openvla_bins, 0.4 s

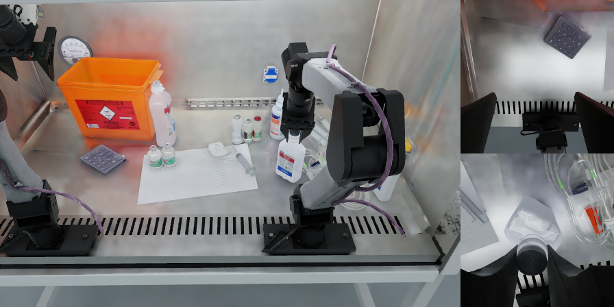R 169 -44 871, 10 39 91, 98 13 -16, 28. L -484 -196 807, 0 38 92, 100 0 0, 87. Camera 681, -1 -76 -64

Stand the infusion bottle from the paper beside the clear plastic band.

128 127 128 128 128 128 0 128 128 128 128 128 128 255
